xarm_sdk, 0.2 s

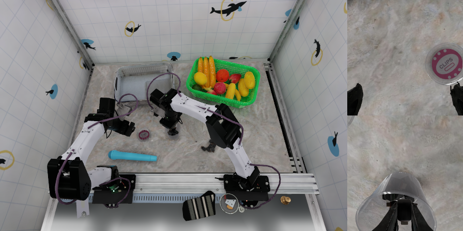R 267 38 71, 0 5 -100, 84 -55 -3, 13. L 255 264 98, 37 -17 -91, -41 -91 0, 92. Camera -176 -29 971, 48 5 -87, 2 -100 -5
right.set_servo_cartesian([267.3, 38.5, 71.2, -178.2, -2.6, 56.6])
right.set_gripper_position(124)
left.set_servo_cartesian([255.5, 264.0, 98.4, 179.8, -23.8, -23.8])
left.set_gripper_position(847)

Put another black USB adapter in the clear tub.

right.set_servo_cartesian([257.7, 30.4, 53.2, -179.8, 0.8, 55.1])
right.set_gripper_position(0)
left.set_servo_cartesian([255.5, 264.0, 98.5, 179.8, -23.8, -23.8])
left.set_gripper_position(850)
